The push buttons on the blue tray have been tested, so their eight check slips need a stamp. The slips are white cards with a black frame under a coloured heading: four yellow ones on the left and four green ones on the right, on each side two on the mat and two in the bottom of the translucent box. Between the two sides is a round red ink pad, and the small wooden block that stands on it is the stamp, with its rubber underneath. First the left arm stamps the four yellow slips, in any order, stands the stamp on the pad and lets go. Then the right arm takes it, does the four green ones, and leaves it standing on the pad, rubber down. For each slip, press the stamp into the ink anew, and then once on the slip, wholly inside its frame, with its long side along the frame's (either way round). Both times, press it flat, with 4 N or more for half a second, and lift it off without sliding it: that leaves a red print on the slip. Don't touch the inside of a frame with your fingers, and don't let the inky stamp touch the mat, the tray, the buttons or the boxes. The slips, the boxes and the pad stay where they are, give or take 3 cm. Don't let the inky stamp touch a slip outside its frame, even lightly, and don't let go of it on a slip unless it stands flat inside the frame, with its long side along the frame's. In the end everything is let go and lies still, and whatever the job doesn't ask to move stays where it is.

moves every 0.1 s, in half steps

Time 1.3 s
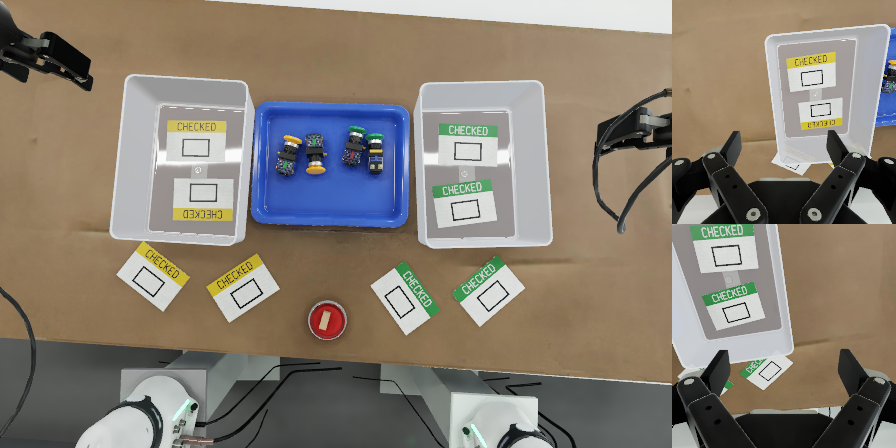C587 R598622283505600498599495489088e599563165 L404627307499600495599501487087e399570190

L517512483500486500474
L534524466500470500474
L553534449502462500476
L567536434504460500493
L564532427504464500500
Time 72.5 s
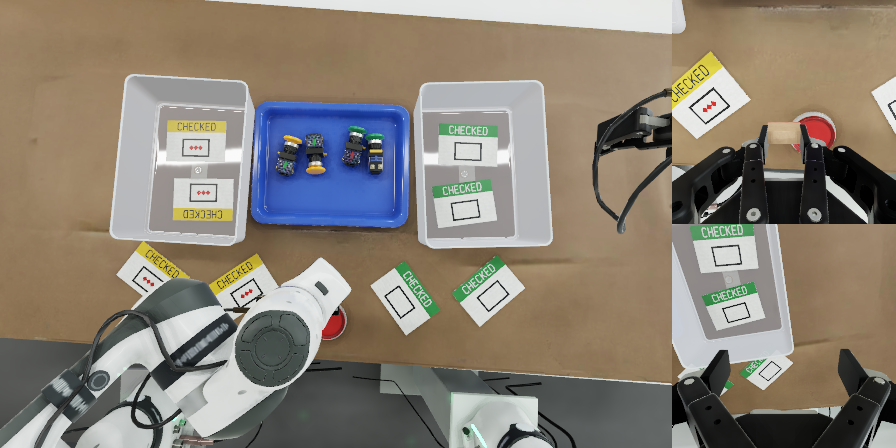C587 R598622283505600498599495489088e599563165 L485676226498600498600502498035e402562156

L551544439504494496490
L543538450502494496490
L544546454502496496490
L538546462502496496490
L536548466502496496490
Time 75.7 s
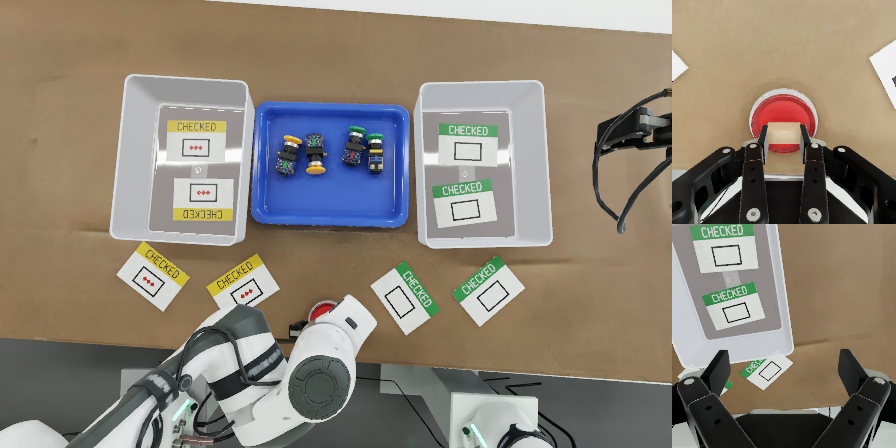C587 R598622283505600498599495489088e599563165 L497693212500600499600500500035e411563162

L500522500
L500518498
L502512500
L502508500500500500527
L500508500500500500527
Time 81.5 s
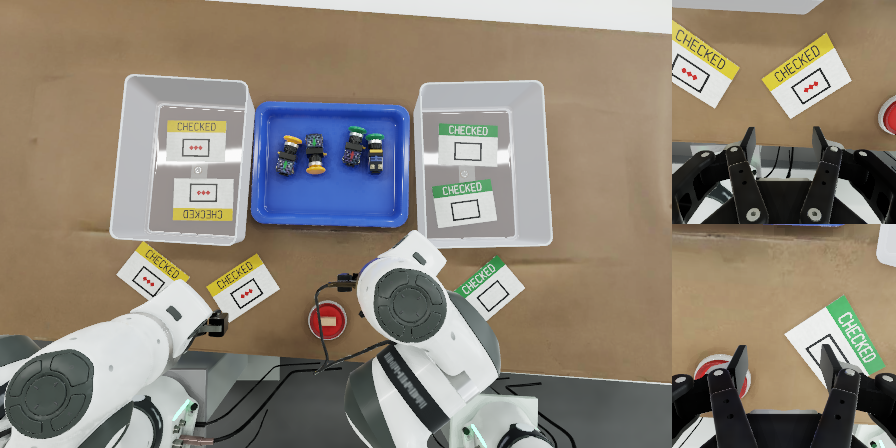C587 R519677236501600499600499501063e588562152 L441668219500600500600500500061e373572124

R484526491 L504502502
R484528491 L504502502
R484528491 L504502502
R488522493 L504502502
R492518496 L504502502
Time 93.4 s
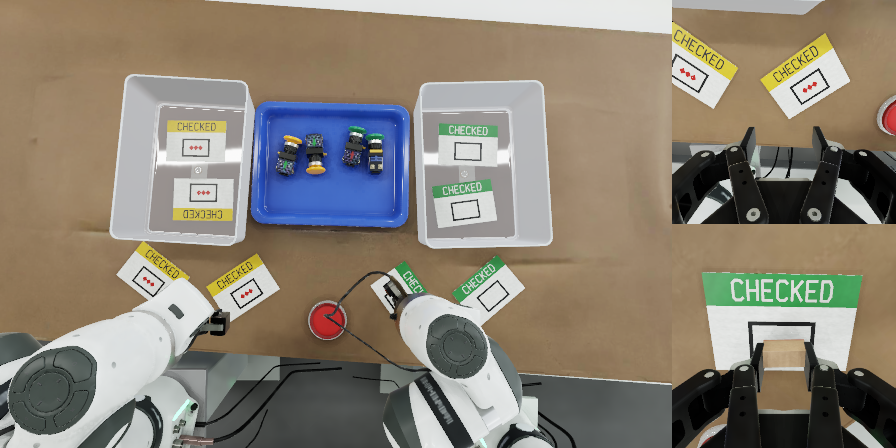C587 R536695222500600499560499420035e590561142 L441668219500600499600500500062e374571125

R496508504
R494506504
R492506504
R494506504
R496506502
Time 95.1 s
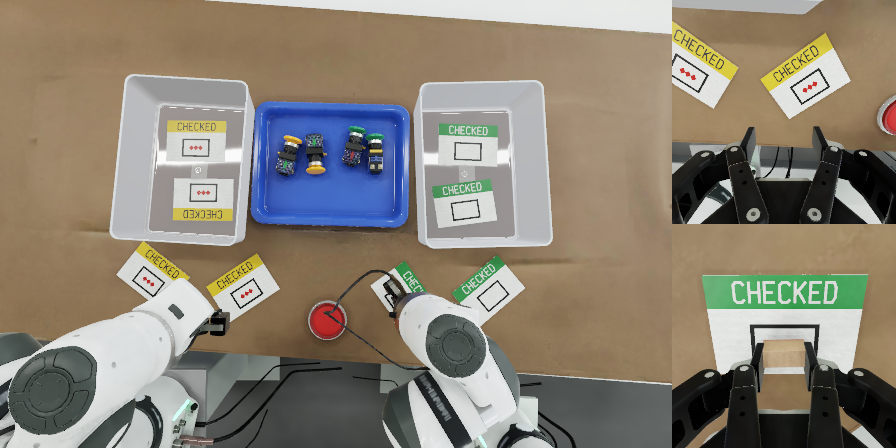C587 R536697222499600500559500419035e589561143 L441668219500600499600500500062e374571125

R498516500
R500522500
R502528498498500498490
R504532500
R508536496498498496490
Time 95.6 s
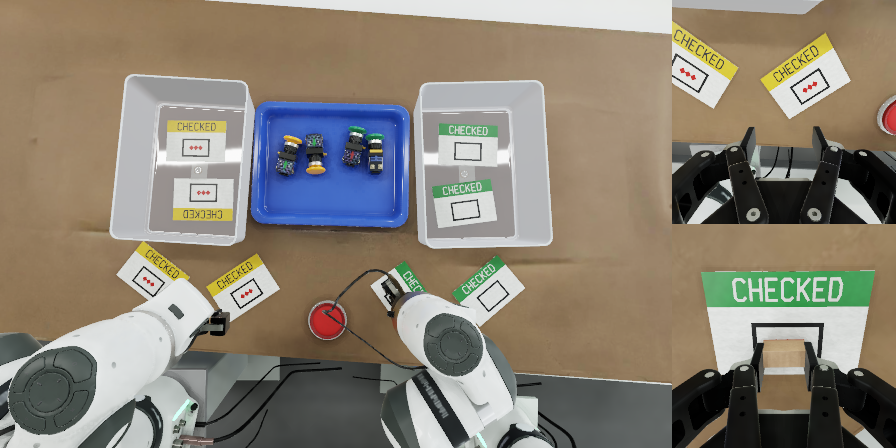C587 R535698222499600500558501419035e589561145 L441668219500600499600500500062e374571125

R510544493496498494490
R512544491496498494490
R513544489496498494490
R513544489496498496490
R513544489496496496490
R513544489496496496490
R513544489496496496490
R513544489496496496490
R513544489496496496490
R513496489
R513446489500496498490
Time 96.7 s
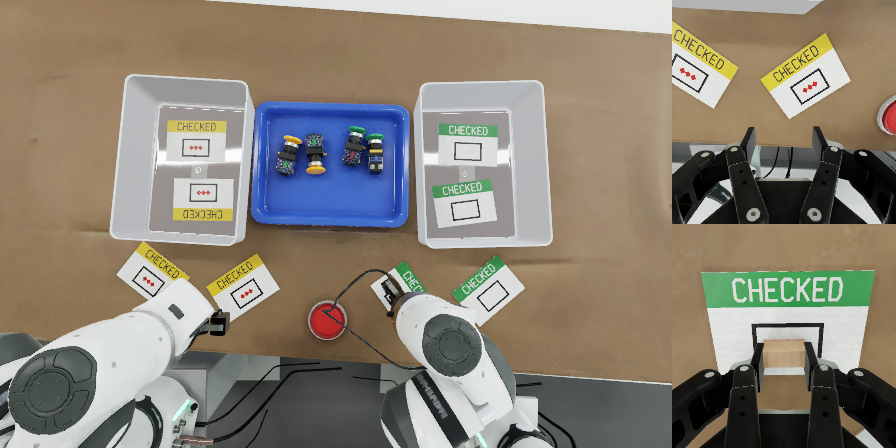C587 R535698222499600500558500419035e589561144 L441668219500600499600500500062e374571125

R489430485500482498490
R465416480500466498490
R439424475502454500490
R422440470502448500490
R441462473500458500490
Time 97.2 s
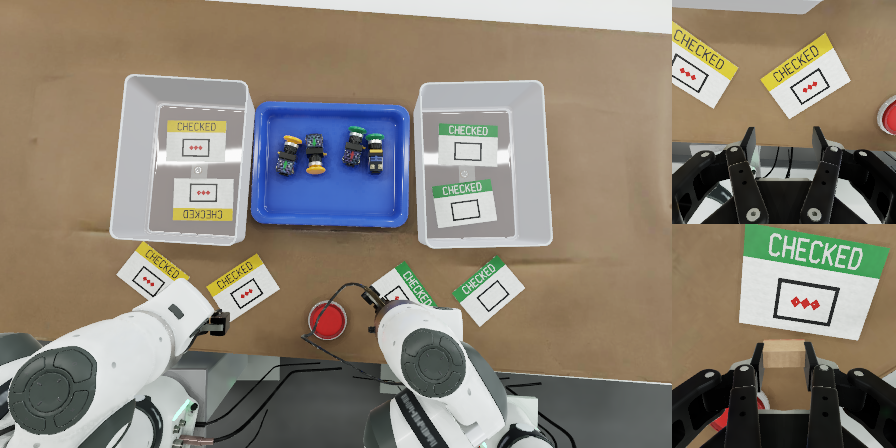C587 R525688220499600501573501431035e589561140 L441668219500600499600500500062e374571125

R441474475498458498490
R435482477498456496490
R447488483498462496490
R435494483498458496490
R429500486498454494490
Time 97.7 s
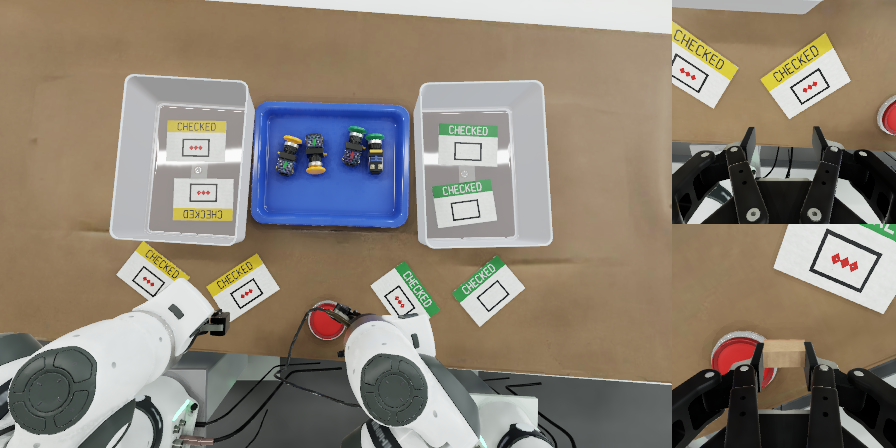C587 R513684215497600501586503449035e588561141 L441668219500600499600500500062e374571125

R443504491498460494490
R439510491498460494490
R444512495498460494490
R446514495498462494490
R460510498498470494490
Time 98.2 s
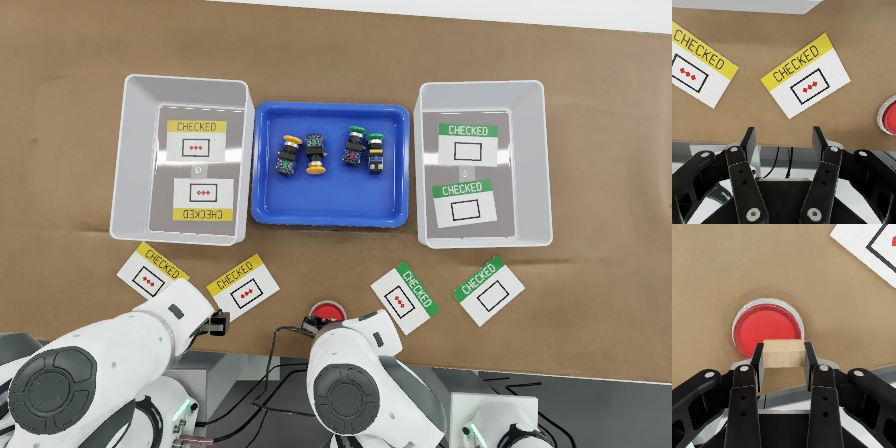C587 R501685212498600500594502467035e585562148 L441668219500600499600500500062e374571125

R470518502500470494490
R480522505500468494490
R484524505500468494490
R486524505502470496490
R486520507502474498490
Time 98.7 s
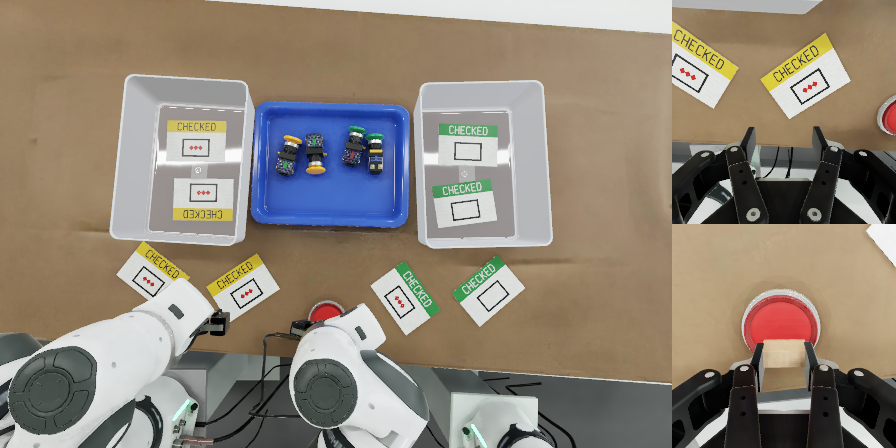C587 R497689211499600499598501481035e583563154 L441668219500600499600500500062e374571125

R490520507502480498490
R494520508502484496490
R499522510504488496490
R499520510504490496490
R498516508504492498490
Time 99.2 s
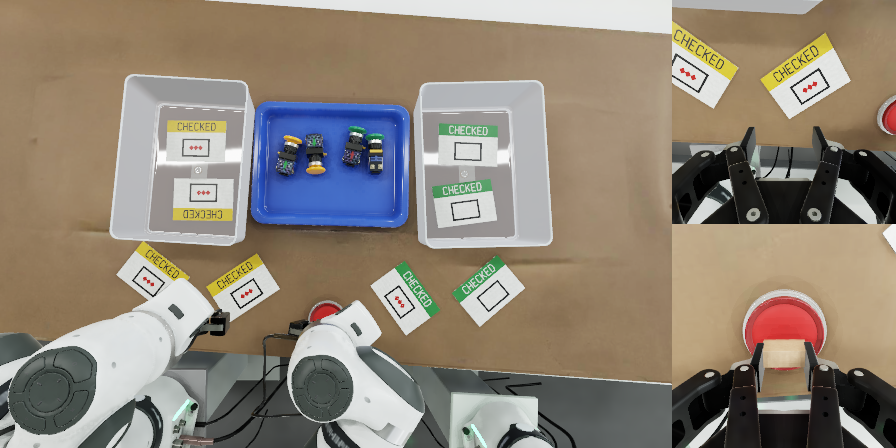C587 R496691211499600498599501485035e582564156 L441668219500600499600500500062e374571125

R498512508504492498490
R500508508504494498490
R502506508504494496490
R502506508504494496490
R502506508504494496490
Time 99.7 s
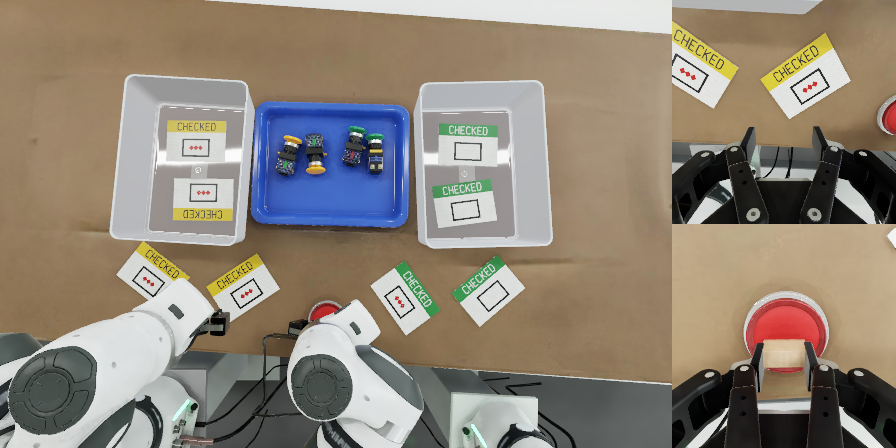C587 R496692211499600499599501486035e582564157 L441668219500600499600500500062e374571125

R500504506502496496490
R500502504
R498500504
hold
hold
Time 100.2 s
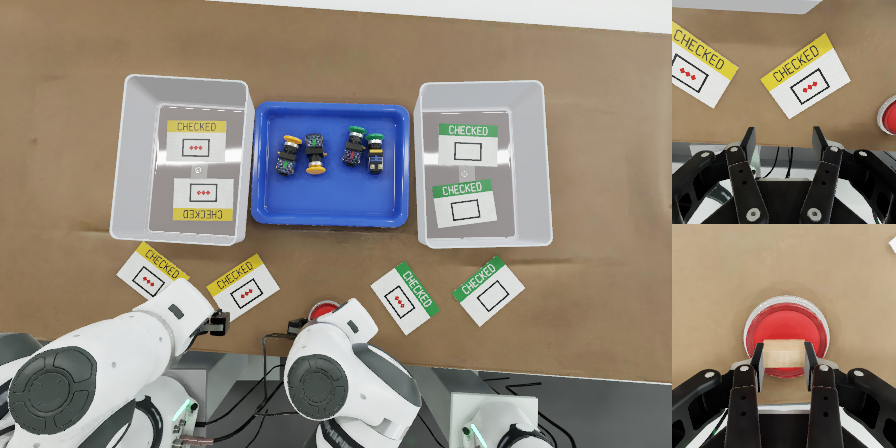C587 R496693212500600500599500488035e581564158 L441668219500600499600500500062e374571125

hold
hold
hold
hold
R502506500
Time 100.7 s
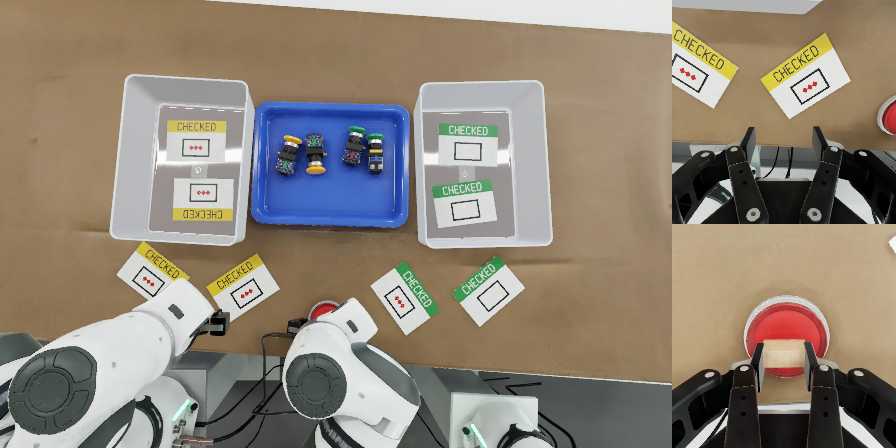C587 R496693212500600500599500488035e581564159 L441668219500600499600500500062e374571125

R502512500
R502520500
R500524498
R500528500
R496530500
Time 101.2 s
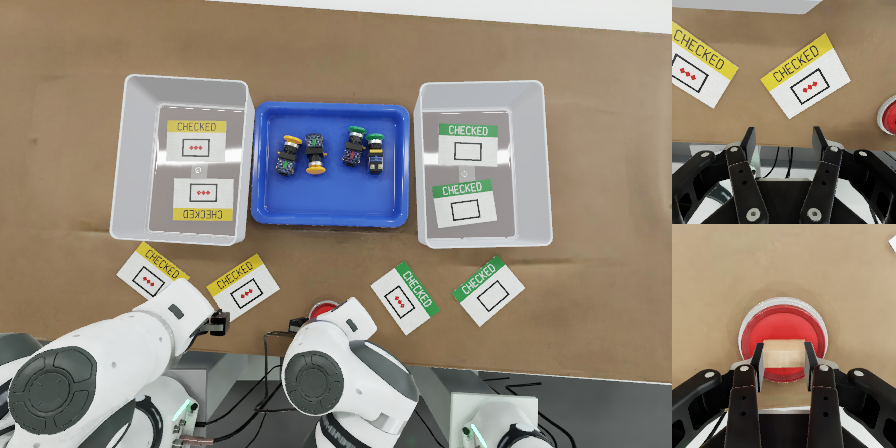C587 R497695212502600500599498488035e581565160 L441668219500600499600500500062e374571125

R500534498498500502490
R504544496
R506544494
R508544492
R508544492
R508544492
R508544492
R508544492
R508544492
R508544492
R508494492
R508446492498500504490
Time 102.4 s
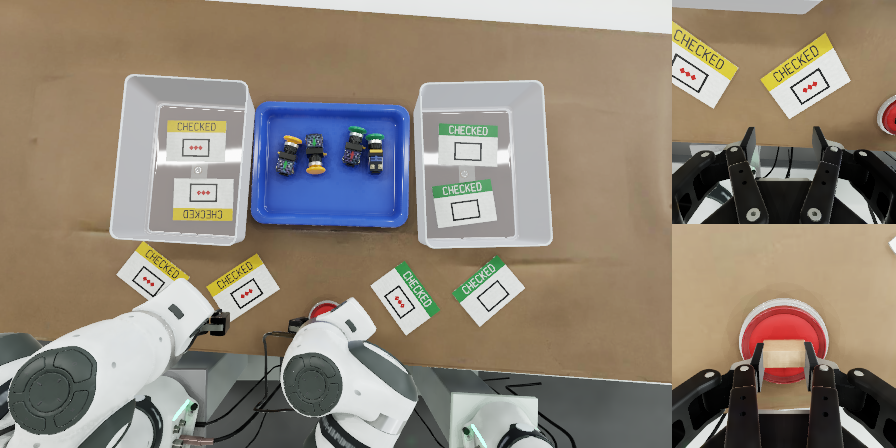C587 R497695212502600500599498487035e581564160 L441668219500600499600500500062e374571125

R536438496498490504490
R564432503500480504490
R591440509502472504490
R613458510504472504490
R624474506504470504490
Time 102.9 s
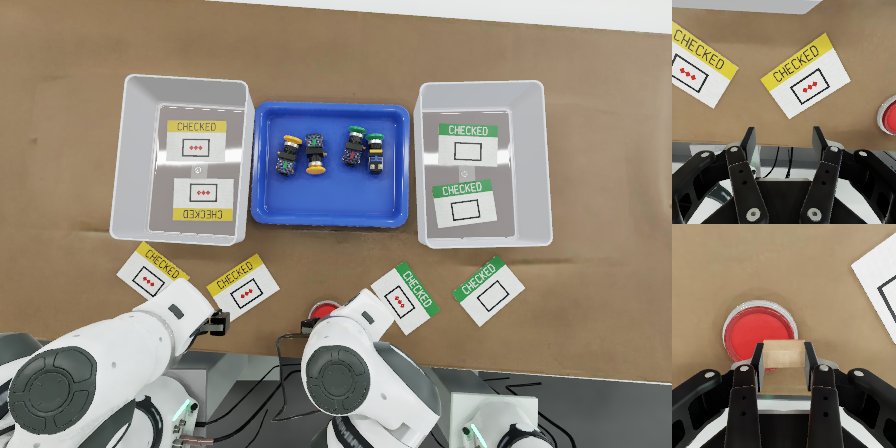C587 R503687214501600498600499499035e585562152 L441668219500600499600500500062e374571125

R628484503504470504490
R600488497504478504490
R596490497504480504490
R596492497504478504490
R606492501502474506490
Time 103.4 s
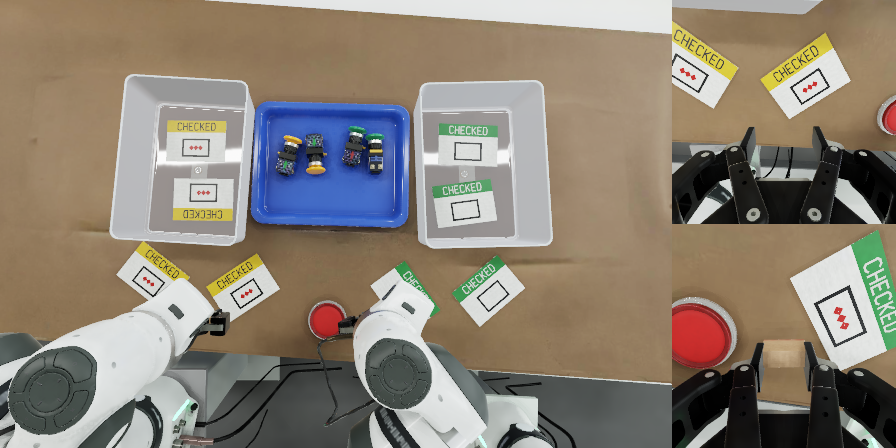C587 R521686217503600499599498516035e590561142 L441668219500600499600500500062e374571125

R588492497502480506490
R590492497502478506490
R592494495502476506490
R602496495502472506490
R584494492502480506490
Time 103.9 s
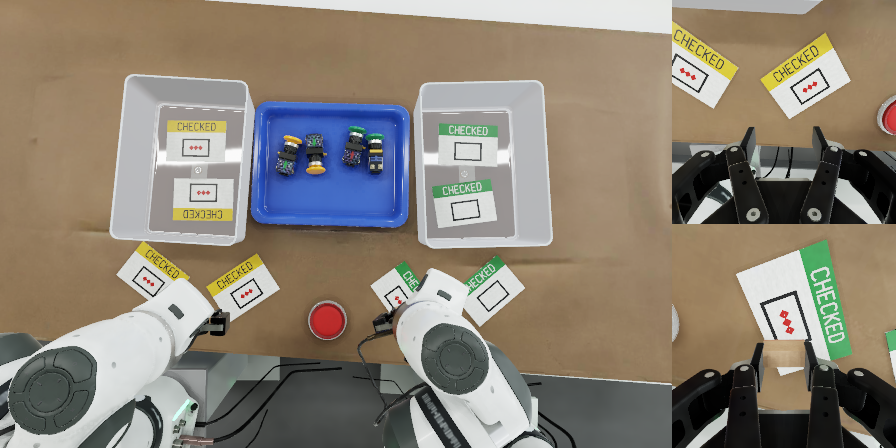C587 R536686220503600498595498530035e594561137 L441668219500600499600500500062e374571125

R586494492504478506490
R590494493504476506490
R604496497504472506490
R586496498504478506490
R592498499506478506490
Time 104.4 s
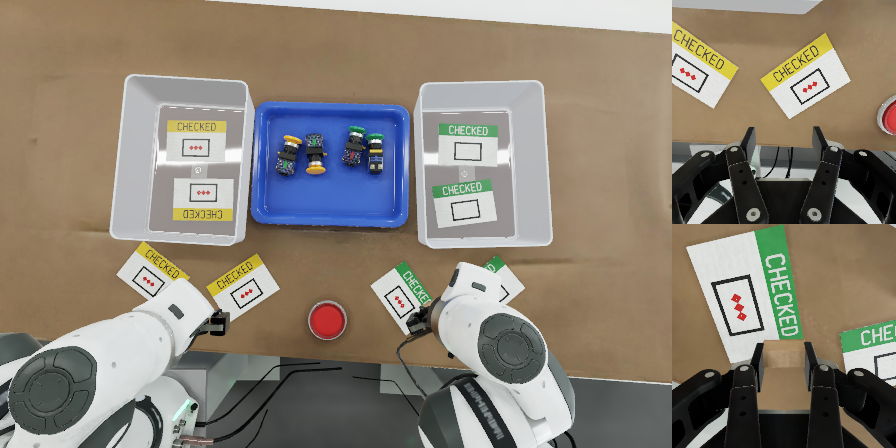C587 R548687222501600497591500542035e598561133 L441668219500600499600500500062e374571125

R596500501506476504490
R608502502508472502490
R588502501508478502490
R590502501508476502490
R592504501510472503490
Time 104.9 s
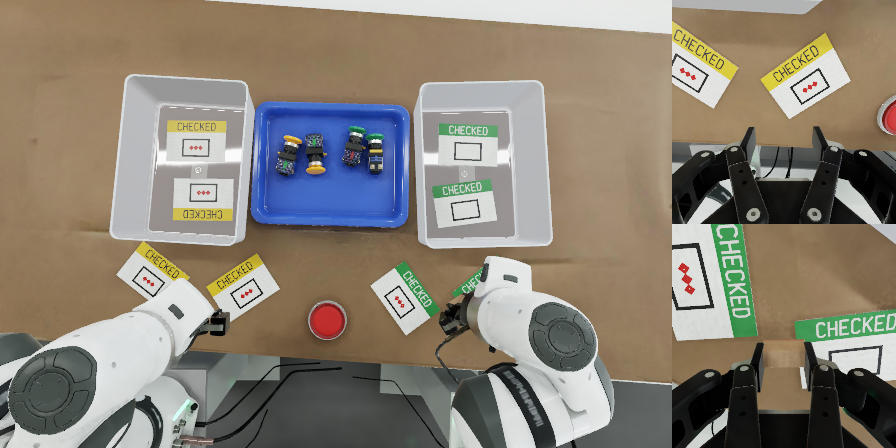C587 R564688224501600496584501555035e601562131 L441668219500600499600500500062e374571125

R604508505510470503490
R584506500510476503490
R578510498508486504490
R568510497508490502490
R566512497508494502490
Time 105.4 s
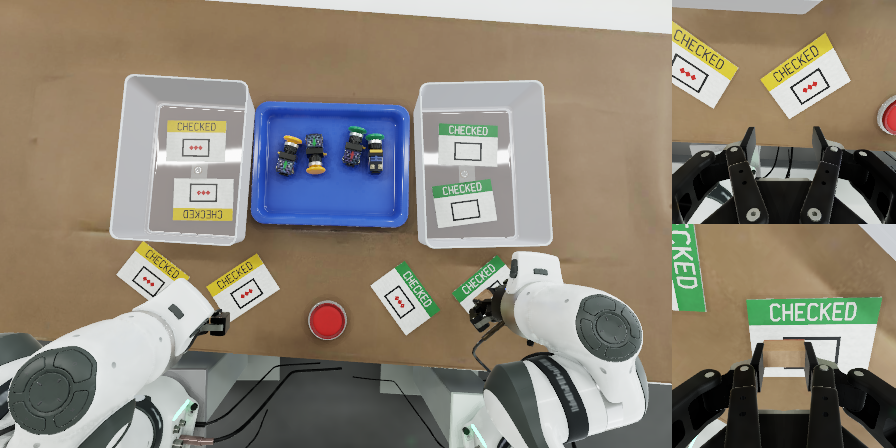C587 R576690226501600496578502563035e603562130 L441668219500600499600500500062e374571125

R560512497508494502490
R552512495508496502490
R538510494508496502490
R528514493508496502490
R520518493508494502490
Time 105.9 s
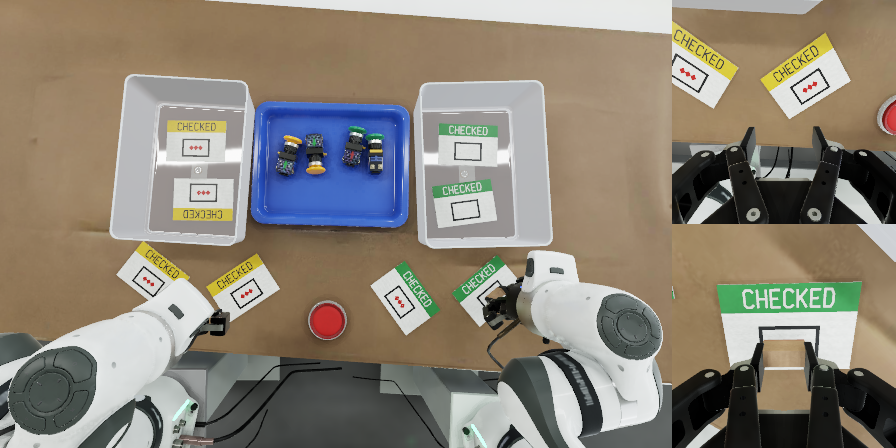C587 R583692227501600497578501563035e603562130 L441668219500600499600500500062e374571125

R516522493506494502490
R516524493506496502490
R516526493506496502490
R516528495504496502490
R516524495504496502490
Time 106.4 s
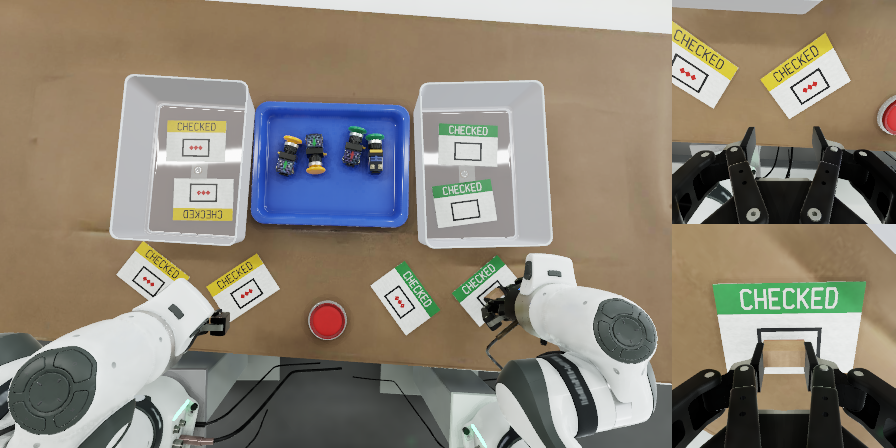C587 R583694226500600498578501563035e603561131 L441668219500600499600500500062e374571125

R516520497
R514514497504496502490
R514512497504496502490
R514510497504496502490
R514508497504496502490
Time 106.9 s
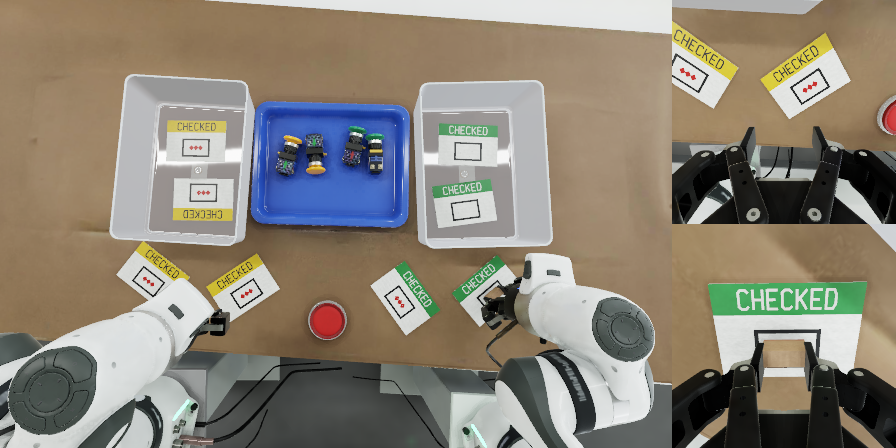C587 R584696227500600498577501563035e602561132 L441668219500600499600500500062e374571125

R512508495
R506504494
R500502496
R496498498
R496496498
